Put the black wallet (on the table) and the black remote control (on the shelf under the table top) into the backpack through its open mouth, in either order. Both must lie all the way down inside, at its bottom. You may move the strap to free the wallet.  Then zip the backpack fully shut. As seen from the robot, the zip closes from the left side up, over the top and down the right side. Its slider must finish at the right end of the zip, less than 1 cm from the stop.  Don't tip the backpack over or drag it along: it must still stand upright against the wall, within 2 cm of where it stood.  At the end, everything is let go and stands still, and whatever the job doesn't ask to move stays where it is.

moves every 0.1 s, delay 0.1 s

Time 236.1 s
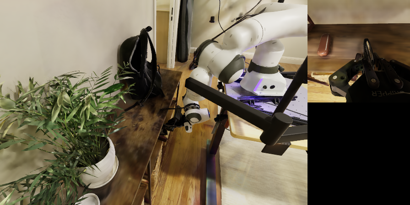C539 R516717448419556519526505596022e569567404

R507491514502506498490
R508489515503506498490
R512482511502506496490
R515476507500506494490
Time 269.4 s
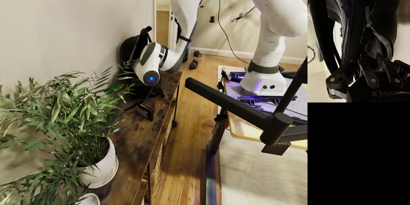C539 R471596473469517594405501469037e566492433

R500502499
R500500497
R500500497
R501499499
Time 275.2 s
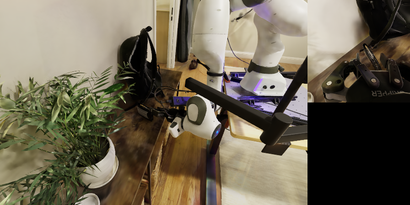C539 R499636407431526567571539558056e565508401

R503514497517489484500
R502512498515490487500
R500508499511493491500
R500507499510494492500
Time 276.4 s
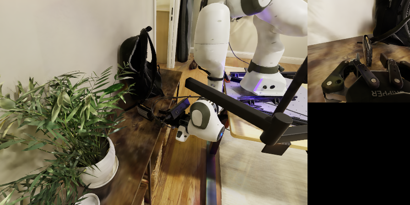C539 R502644405427527562565502576056e565512398

R496501500
R497501500
hold
hold
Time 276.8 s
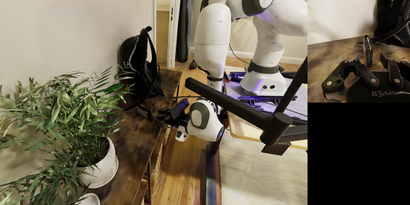C539 R501644405426527562564500577056e565512397

hold
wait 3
R495508507501500501500
R490515514502500502500
R490515513502500502500
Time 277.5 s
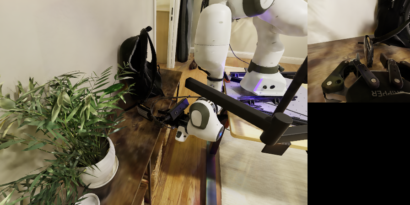C539 R500644406425526561564500577056e565513397

R489518514502501503500
R490518512501501503500
R490516510501501503500
R491513509501501503500
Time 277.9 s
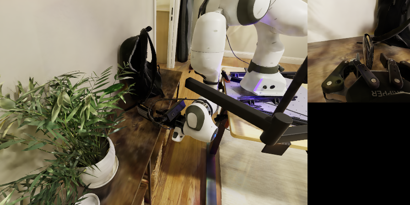C539 R497649410425523562564498577056e564518397

R492511507
R493508506
R493507505
R494506506
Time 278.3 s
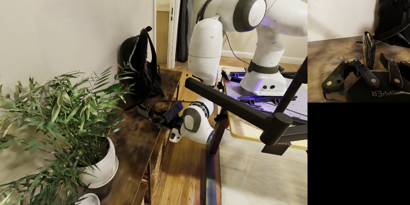C539 R495652412425522563564498577056e563522397

R494506506
R494507507
R496506505499500501460
R497505504498500501460
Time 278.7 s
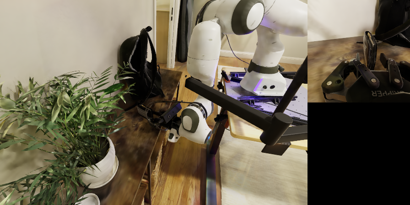C539 R493653413425521563564498577054e563524397

R499504503498501501460
R500503502498501501460
R500502502498501501466
R500502502498501501476
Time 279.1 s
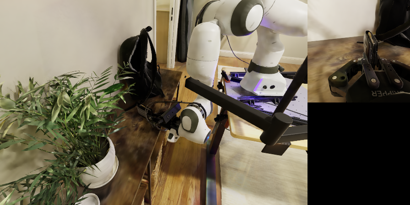C539 R493654414424520562563498577022e563525397

R501502502498501501477
R501502502498501500477
R501502502498501500477
R501502502
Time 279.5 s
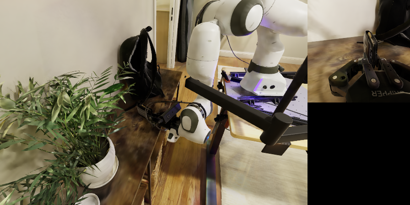C539 R493654414424520562563499577022e563525398

R501502502
R501502502
R501502501
R501502501
R501502501
R501502501
R501502501
R501502501
R501502501
R501502501
R501502501
R501502501
R501502501
R501502501
R501501501
R501501501
R500493502
R500485502
R499471502499501499490
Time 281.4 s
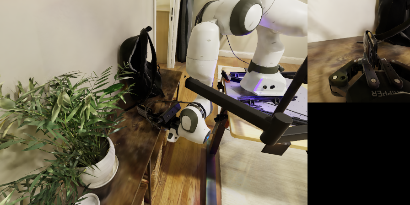C539 R492654414425521563564500577022e563524399

R499458502498502498490
R500445502497503497490
R502437504495505495490
R505431507494507493490
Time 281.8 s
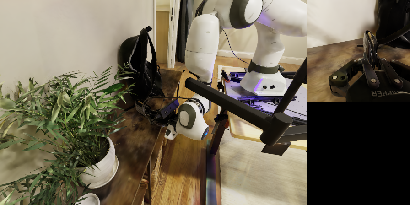C539 R490648414426523563565503576022e563518401

R508428510493509491490
R510425513492510490490
R512423515492511489490
R512421519490512488490
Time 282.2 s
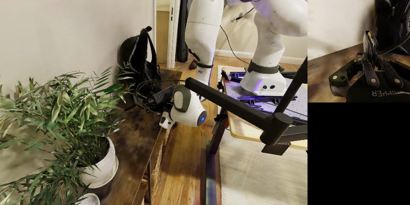C539 R487632416433533566572506569022e565501408

R511421522489512488490
R510421526488513487490
R509422530487514487490
R508424532486514487490
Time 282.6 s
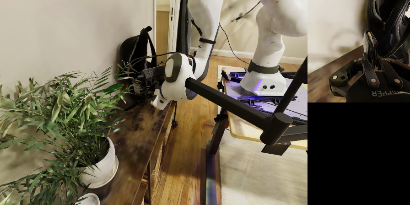C539 R484609424448550570582507556022e575481419

R507427533485514487490
R507430534484514486490
R506433534484514486490
R501438536484514487490
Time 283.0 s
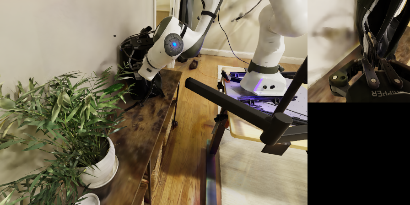C539 R482592435464564568590505543022e584470427

R495443537484513487490
R497463522488508491490
R501480507492504493490
R506495493496500495490
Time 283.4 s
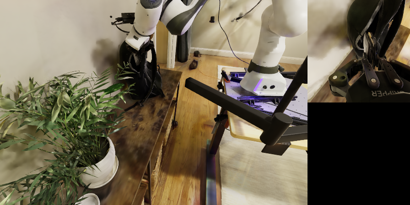C539 R478575448479575563596502529022e591464432

R509502485497499496490
R509502485498499496490
R509502488498499496490
R508500492499500497490
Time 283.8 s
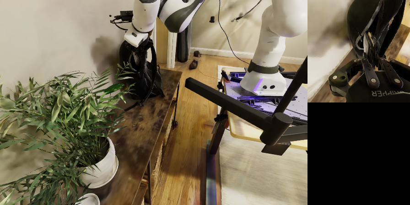C539 R479575447481577560596501530022e591464433

R507499496
R506498499
R505497501
R504497502
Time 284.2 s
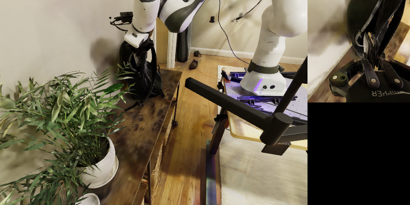C539 R480576445482578559596500530022e591464432

R503497502
R502497502
R502497502
R501498501
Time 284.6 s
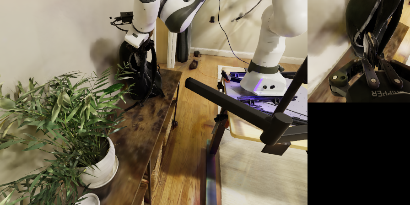C539 R480575445482578560596499529022e592464432

hold
hold
hold
hold
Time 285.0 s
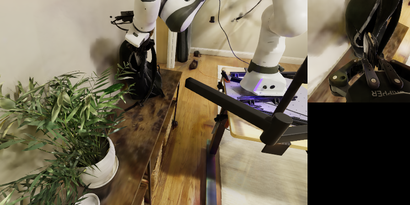C539 R481575446482578560596499529022e592463432

hold
R497511508
R495521516
R492528525500499501490
R486533529
R482534532500498502490
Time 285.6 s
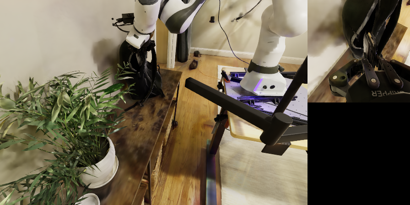C539 R481578450484578561596498528022e591464433

R480533532499498502490
R478530531499498503490
R476528528499498503490
R478521521500499503490
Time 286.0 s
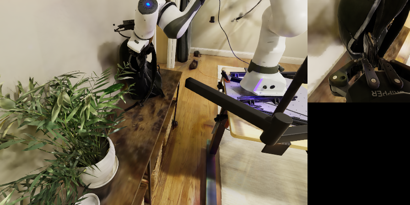C539 R480586459484578560596497529022e587467436

R480522520
R480521517
R481520515500499503490
R481517512499498503490
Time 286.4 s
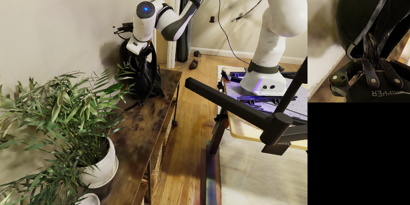C539 R478590465484578561596497529022e584470438

R482516511499498503490
R482514510499498503490
R482514510500498503490
R482514509500498503490
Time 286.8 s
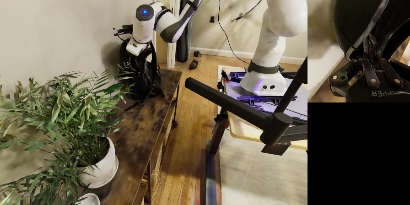C539 R477592468484578561596497529022e583471439

R482514509500498503490
R482514508499498503490
R483512507499499504515
R484510505499499504515
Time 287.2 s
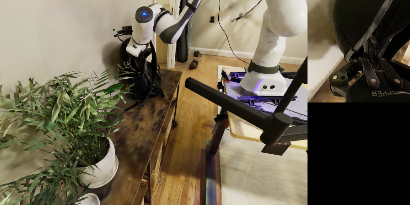C539 R477594469484578561596497529022e582472440

R485509504500498503515
R485508502499498503508
R486509501499498503500
R488509501
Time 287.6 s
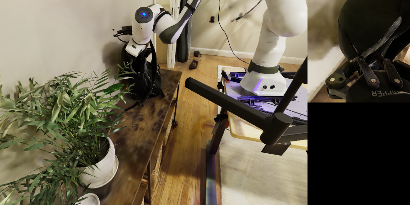C539 R475594470483578561596498530037e581473440

R492508501
R495505500
R498502499
R499499498
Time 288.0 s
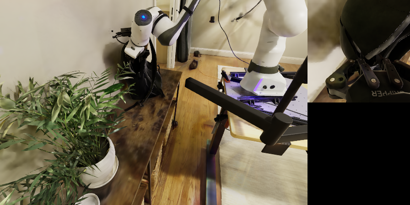C539 R472597471481578560595500530037e579475442

R501497499
R502497499
R503498500
R503498500
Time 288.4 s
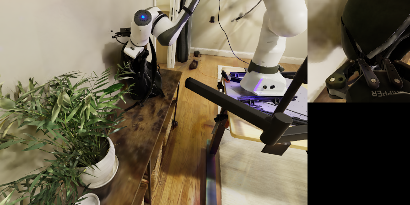C539 R472597470481578560595500530037e579475442

R503498500
R503498500
R503498500
R503498500
R503498500
R503498501
R503498500
R503499500
R503500500
R503500500
R503500500
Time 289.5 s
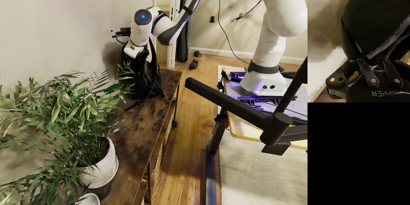C539 R472596470481578560595500530037e579475442

hold
hold
hold
hold
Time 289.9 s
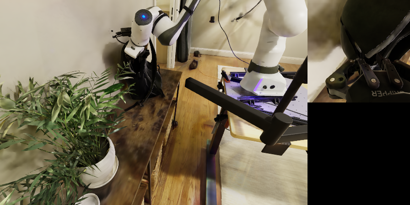C539 R473596470481578560595500530037e580474441

hold
R502496492502500501500
R504492484504499502500
R508487471508498503500
R512483461511497505500
R511485466509497504500
R512493471513496506500
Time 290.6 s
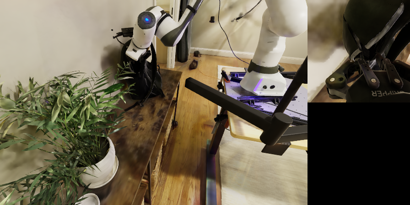C539 R475594463478573564595500532037e581473438

R511500479517495508500
R511511486520494510494
R510519488522493511494
R507526492522493511493
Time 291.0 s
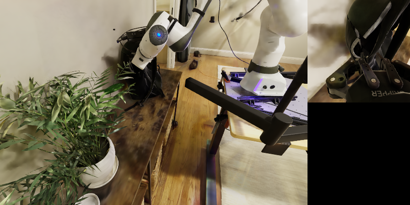C539 R479592456470559575593501537033e581472432

R505531495522492511500
R502534496522492511494
R501534497522492511500
R500537497523492511493
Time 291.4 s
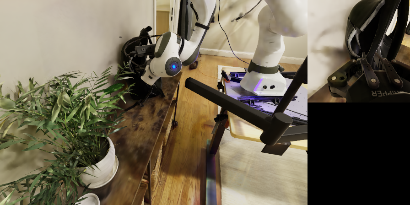C539 R483600455457534584589501545024e575479424

R498537497522492511500
R496531497516494508500
R490529499510496506500
R485524502506498504500
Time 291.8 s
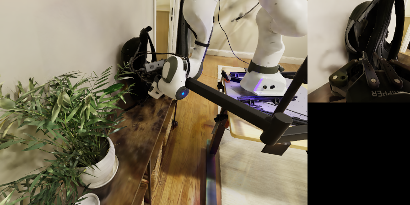C539 R487608454450515585586500551021e568489418

R483521504504498503500
R484519505503499503500
R487519503503499502500
R488518502503499502500
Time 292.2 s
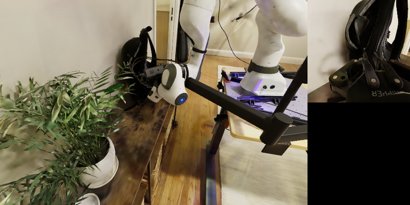C539 R485611456450512585586500551021e566494417

R489518501503498502500
R489518501502498502500
R490517500502498502500
R490514500
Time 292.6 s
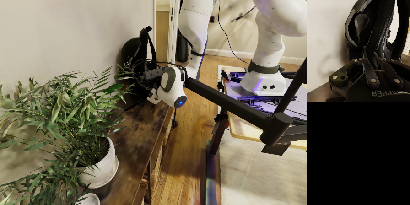C539 R484614457449511585586500551021e564498417

R490511499
R491509498
R491508498
R491508498
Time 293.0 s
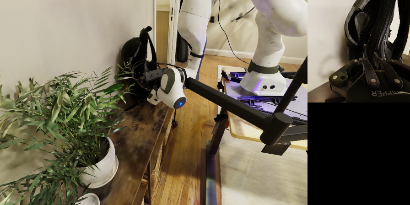C539 R483615457449510585586500552021e563500416

R493508498
R495507499
R497504500
R499501500
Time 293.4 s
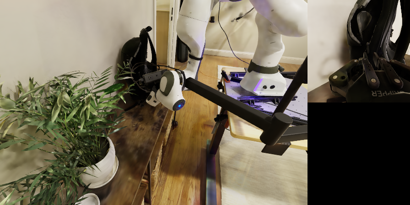C539 R482618457448509585585500552021e563502415

hold
R501498500
R501498500
R501498500
R501498500
R501498500
R501498500
R501498500
R501498500
R498498507
R495498513
R492499518
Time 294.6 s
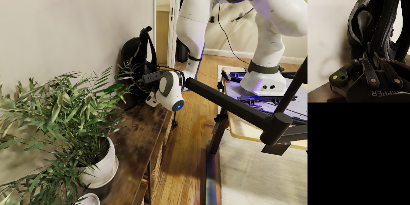C539 R481617457448508585585500552021e562503416

R491501519
R491503518
R492505512498501498500
R493506510498500498500
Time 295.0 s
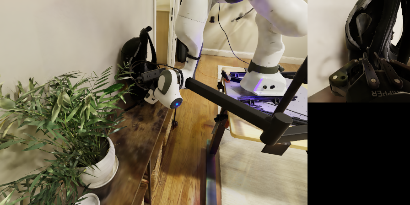C539 R479616462448506585585500552021e562502417

R493507508498500497500
R492508509498500497500
R492508510498500497500
R491508511498500497500
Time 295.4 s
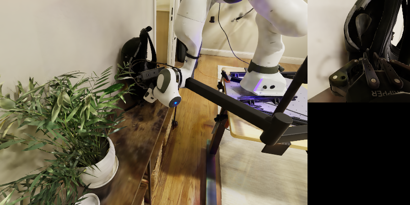C539 R478615464448506585585501552021e562502418

R493508508498500497479
R494509506498500497479
R495509503498500497482
R499509505498501496491
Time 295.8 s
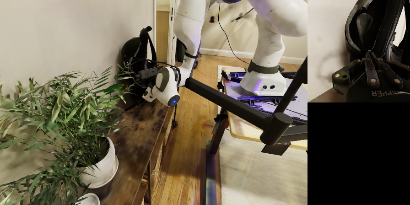C539 R477615465447506585585501553007e562502419

R499509505499501496493
R499509505499501496493
R500509505498501497493
R500509505498501498493
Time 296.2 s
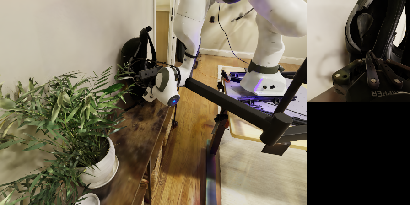C539 R476615465447507585585500553007e562502419

R500509505498501498493
R500509505498501498493
R500509505498501498493
R500509505498501498493
R500509505498501498493
R500509505498501499493
R500509505498501499493
R500509505498501499493
R500509505498501499493
R500509505498501499493
R500509505498501499493
R500509505498501499493
R500509505498501499493
R500509505498501499493
R500509505498501499493
R500509505498501499493
R500509505498501499514
R500509504498501499512
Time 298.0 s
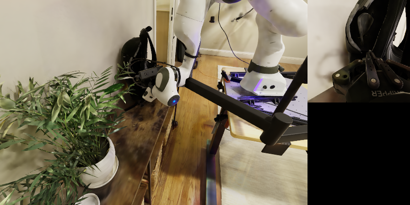C539 R476615465447507585585499553007e562502419

R502508502498501499512
R503503497
R502501493
R502500493
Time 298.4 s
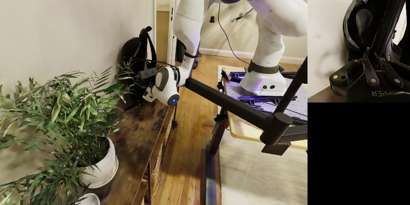C539 R477618466448509585585499552019e561503420

R501499493
R501498493
R501497493
R501497493
R501497494
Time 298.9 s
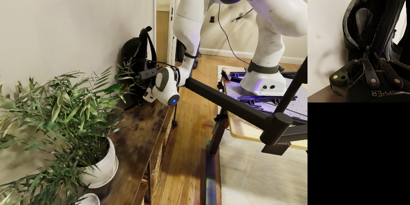C539 R477618466448510585585499552019e561503420

R501497495
R502497497
R502496499
R502496500
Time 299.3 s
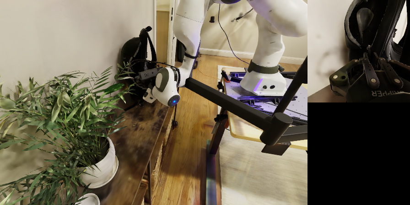C539 R477618465448510585585500552019e561503419

R501497500
hold
hold
hold
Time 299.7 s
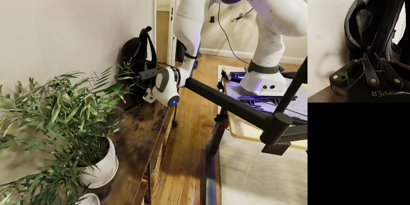C539 R477617465448509585585500552019e561503419

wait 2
R500501501
R499502501
R499502501500500500481
R499502501500500500481
R499501500500500500484
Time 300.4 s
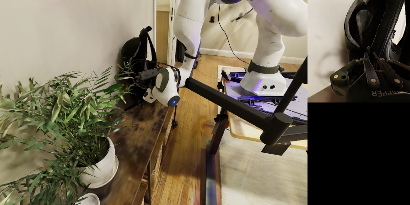C539 R477617465448509585585500552011e561503419

R499502501500500500493
R499502501500500500493
R499502501500500500493
R499502501
R499502501
R499502501
R499501501
hold
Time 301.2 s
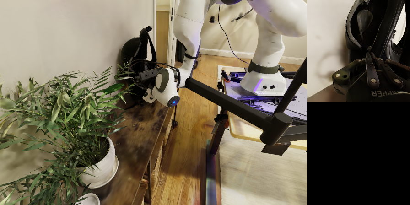C539 R477618464448509585585499552006e561503419

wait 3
R501496501495500500493
R502491501490500501493
R504483501483500502494
R506476501476500503494
R510468502472500503493
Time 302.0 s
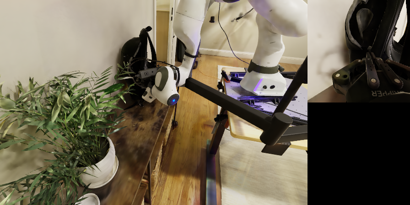C539 R476618464448516584586506551006e563499421

R513460503471500504493
R516456503472500504493
R517455503472499505493
R518455503473499505493
